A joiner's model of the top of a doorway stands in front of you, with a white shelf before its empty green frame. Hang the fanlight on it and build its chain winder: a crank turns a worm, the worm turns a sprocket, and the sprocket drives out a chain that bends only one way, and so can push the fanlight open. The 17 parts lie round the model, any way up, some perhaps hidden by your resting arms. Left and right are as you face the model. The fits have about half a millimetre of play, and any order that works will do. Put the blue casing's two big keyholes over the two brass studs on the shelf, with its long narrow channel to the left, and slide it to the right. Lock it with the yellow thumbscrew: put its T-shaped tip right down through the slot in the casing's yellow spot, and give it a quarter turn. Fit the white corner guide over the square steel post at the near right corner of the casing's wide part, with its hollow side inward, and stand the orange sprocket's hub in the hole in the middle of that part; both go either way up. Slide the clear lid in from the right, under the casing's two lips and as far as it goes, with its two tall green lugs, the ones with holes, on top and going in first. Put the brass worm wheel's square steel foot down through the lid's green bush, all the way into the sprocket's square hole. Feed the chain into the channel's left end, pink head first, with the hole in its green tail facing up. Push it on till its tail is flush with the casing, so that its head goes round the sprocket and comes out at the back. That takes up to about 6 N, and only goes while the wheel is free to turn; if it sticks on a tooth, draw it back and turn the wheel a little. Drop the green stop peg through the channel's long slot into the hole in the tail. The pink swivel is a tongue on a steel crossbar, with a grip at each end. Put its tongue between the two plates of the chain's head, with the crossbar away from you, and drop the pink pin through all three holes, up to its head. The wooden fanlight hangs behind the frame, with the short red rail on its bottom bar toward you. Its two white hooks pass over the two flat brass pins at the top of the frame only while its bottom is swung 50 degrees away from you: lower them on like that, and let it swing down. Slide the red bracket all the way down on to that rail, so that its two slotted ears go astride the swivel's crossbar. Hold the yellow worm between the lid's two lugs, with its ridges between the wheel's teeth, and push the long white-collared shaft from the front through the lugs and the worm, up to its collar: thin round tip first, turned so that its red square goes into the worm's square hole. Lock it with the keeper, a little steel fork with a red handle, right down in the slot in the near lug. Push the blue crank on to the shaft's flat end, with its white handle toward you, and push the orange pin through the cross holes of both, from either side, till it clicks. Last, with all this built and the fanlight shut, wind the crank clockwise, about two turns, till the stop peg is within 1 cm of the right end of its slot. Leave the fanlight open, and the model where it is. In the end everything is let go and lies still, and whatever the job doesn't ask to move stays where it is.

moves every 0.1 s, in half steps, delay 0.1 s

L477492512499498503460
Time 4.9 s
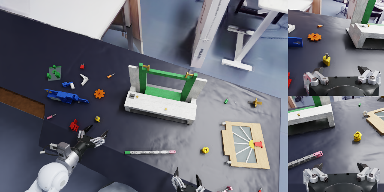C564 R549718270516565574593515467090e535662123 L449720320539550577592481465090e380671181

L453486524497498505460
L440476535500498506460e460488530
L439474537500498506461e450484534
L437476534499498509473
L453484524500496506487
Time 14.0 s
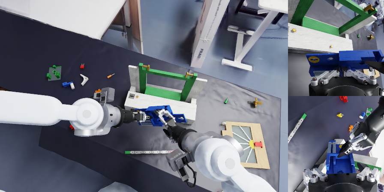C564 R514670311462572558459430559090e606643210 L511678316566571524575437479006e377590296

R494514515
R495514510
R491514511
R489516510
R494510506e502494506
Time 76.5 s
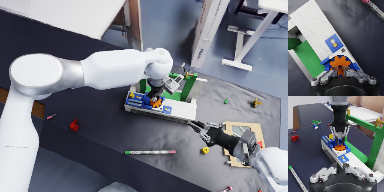C564 R547680312438551560569500572015e611617182 L515703344503600497429500430016e434599313

L498504501
L498504501
L498504501
hold
L500504500
hold
L500504500
hold
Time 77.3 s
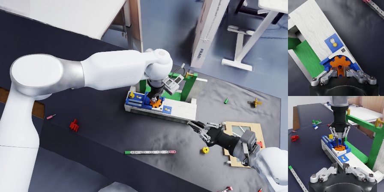C564 R547680312438551560569500572015e611617182 L515704344503600497429501430016e434599313

L500504500
L500506500
L501506502
L500506500
L500500500
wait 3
L500500500500500500514
L500500500500500500506
hold
hold
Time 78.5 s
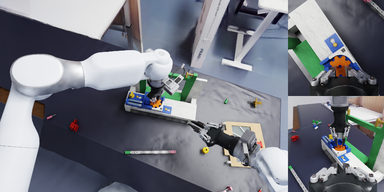C564 R547680312438551560569500572015e611617182 L515704344503600498429501430022e434599313

hold
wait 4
L500480500
L498458501
L487448500501496496500
L478450497499494490500
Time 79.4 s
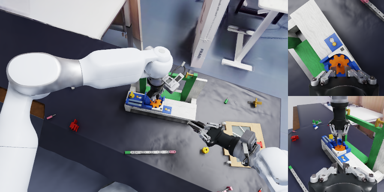C564 R547680312438551560569500572015e611617182 L514699344503600498429501430021e429597313

L430478488496484476540
L392500481494474464540
L365516474491470461540
L376518464491470461527
L377516472491468461515
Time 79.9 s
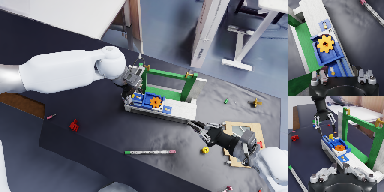C564 R547680312438551560569500572015e611617182 L490697343530595498447515416068e391600305

L379514484494466462506
L378516501496458463500
L379516511498454463500e382546362
L378518520498450463500e407534367
L379518528499448465500
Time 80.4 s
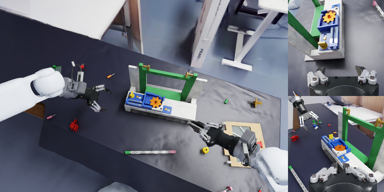C564 R547680312438551560569500572015e611617182 L459701344560579514489525404078e353612275

L379518530499446471500
L377522531497444473500
L381522529498444475500
L381524529497442478500
L386522532497440480500
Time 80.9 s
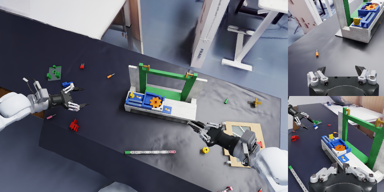C564 R547680312438551560569500572015e611617182 L429704354564561547544520413078e342612251

L387522534497440484500
L394522538496440487500
L399518545496440487500e503488508
L408518552494442487500e506494523
L410518564491442492500
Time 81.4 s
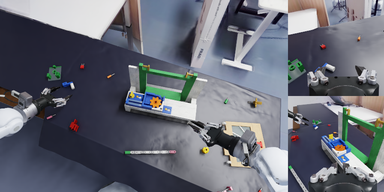C564 R547680312438551560569500572015e611617182 L400709365536556575587508451078e340610247

L413514574491440492500
L417508581494440494500
L431506572494450496500
L443502562494458496500
L456500544497468497500
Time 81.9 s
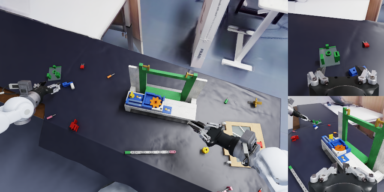C564 R547680312438551560569500572015e611617182 L379714382499562579600501501078e344613258

L470496536499478498500
L486498520499490498500
L496494512
L499496504
L501496504
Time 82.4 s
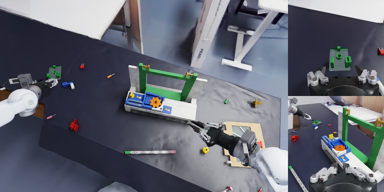C564 R547680312438551560569500572015e611617182 L373715388489563577599500514078e346615264

L501496504
L501496504
L501496504
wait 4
L500514519
L500526532
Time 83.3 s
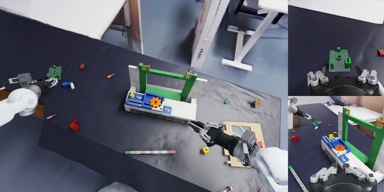C564 R547680312438551560569500572015e611617182 L373714389490563577599499514078e346615264

L495530529
L490528520
L491524518
L492520513
L492516509
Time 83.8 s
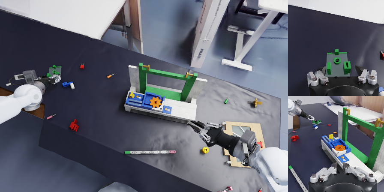C564 R547680312438551560569500572015e611617182 L374719396490562577599499514078e350618271

L494514506
L496516506
L494516506
L494516506
L495512504
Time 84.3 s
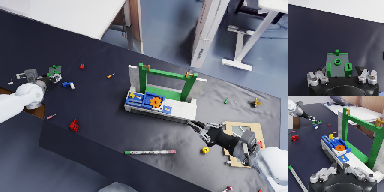C564 R547680312438551560569500572015e611617182 L373722399490562577599499514078e352619274

L496508499
L495506497
L499506496498500501474
L499506496498500501474
L499504496501500502482
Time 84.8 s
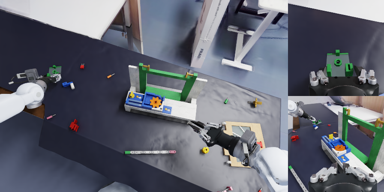C564 R547680312438551560569500572015e611617182 L372722400490563577599499514067e352620275

L499504496501500502489
L499504498498500501489
L499504498498500501489
L499504498
L499504498
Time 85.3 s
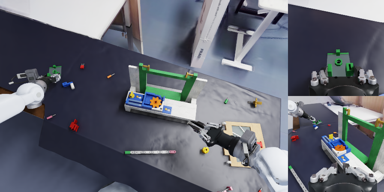C564 R547680312438551560569500572015e611617182 L372722400489562577599500514064e352619274

L499504498
L499504498
L499504496
L499504496
L499504498
L499504498
L499488498
L499472498
L513450494502506499490
L530430494504510499490
L569436468504524499490
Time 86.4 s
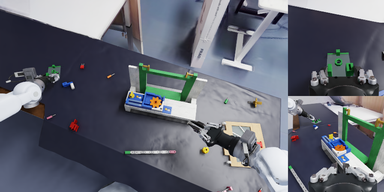C564 R547680312438551560569500572015e611617182 L373718397491564576599501511064e350617271

L603446448504538499490
L619456433501544497490
L617454433501544497490
L617452433501542497490
L616450436504542499490
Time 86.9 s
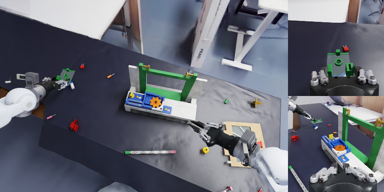C564 R547680312438551560569500572015e611617182 L399707382518564575597500477064e344613259

L618450437504544499490
L616454438501544497490
L618456443503544497490
L617458448504542499490
L621464453502542499490
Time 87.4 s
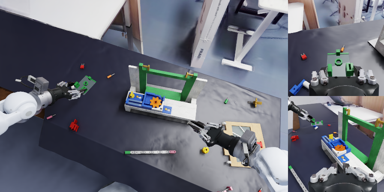C564 R547680312438551560569500572015e611617182 L428699364546564562580500440064e342612254

L629464457504544499490
L627468464504546499490
L628474465501546497490
L627478476504544499490
L628482480504544499490e542546575
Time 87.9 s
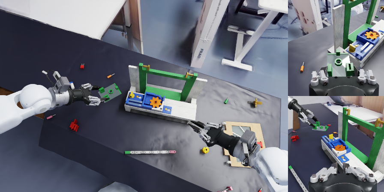C564 R547680312438551560569500572015e611617182 L461694351567564537549499413064e348615266

L632484485502544499490e555558581
L637488488501544497490
L638490489503544497490
L630492492501544497490
L633490493501544497490
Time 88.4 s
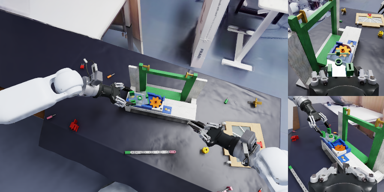C564 R547680312438551560569500572015e611617182 L495692343577564506509499400064e365625288

L632492496504542499490
L605498498504534499490
L581504502502526499490e589520544
L537512511502512499490e549520519
L516510509
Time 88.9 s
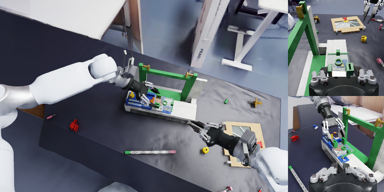C564 R547680312438551560569500572015e611617182 L521693340575564481477499403064e389629305

L497512509
L499506504
hold
hold
L501498504
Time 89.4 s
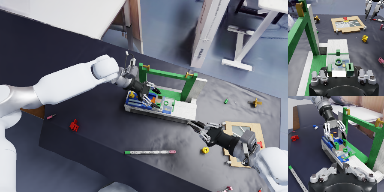C564 R547680312438551560569500572015e611617182 L522696341575563481477499403064e391631306

L501498504
hold
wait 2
L501504502
L501510502
L499512503
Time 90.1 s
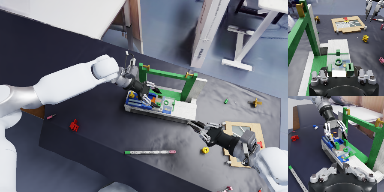C564 R547680312438551560569500572015e611617182 L522696341576563482477500403064e391631306

L494510502499500503490
L491508503
L491504503
L491502503
L491502503
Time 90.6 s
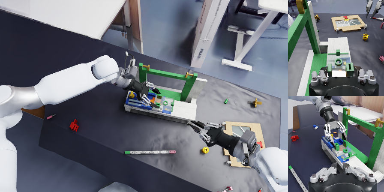C564 R547680312438551560569500572015e611617182 L521697342575563481477499403064e391631306

L492502503
L494502500
L494502500
L494502500
L496502499
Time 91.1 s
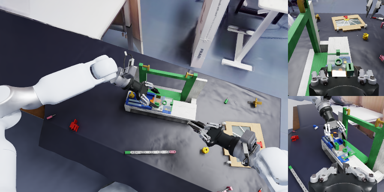C564 R547680312438551560569500572015e611617182 L520697342575563482477499403064e391631305

hold
L496500501
L494500500
L492500501
L490500501
L486500503
